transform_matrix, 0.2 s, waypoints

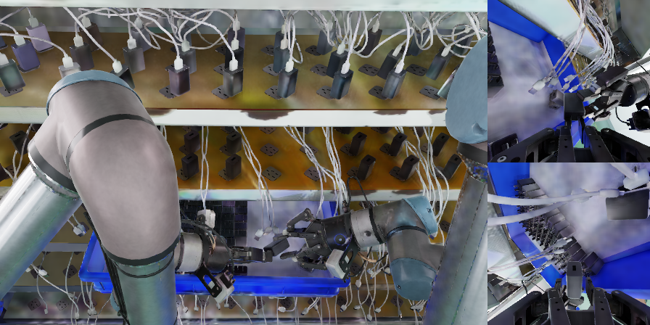R 361 -94 -72, 11 85 -52, -64 -34 -69, 40. L 338 -53 -80, 22 -85 -47, -41 -52 75, 15. Camera -110 6 661, 71 -2 -70, -1 -100 1
right matrix: 0.763 -0.637 0.110 0.361 -0.409 -0.344 0.845 -0.094 -0.501 -0.690 -0.523 -0.072; gripper: 0.040
left matrix: 0.884 -0.413 0.219 0.338 -0.032 -0.522 -0.852 -0.053 0.467 0.746 -0.475 -0.080; gripper: 0.015

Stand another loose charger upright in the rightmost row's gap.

right matrix: 0.730 -0.667 0.148 0.360 -0.468 -0.330 0.819 -0.109 -0.498 -0.667 -0.554 -0.064; gripper: 0.041
left matrix: 0.889 -0.405 0.214 0.338 -0.033 -0.522 -0.852 -0.053 0.457 0.750 -0.478 -0.079; gripper: 0.000
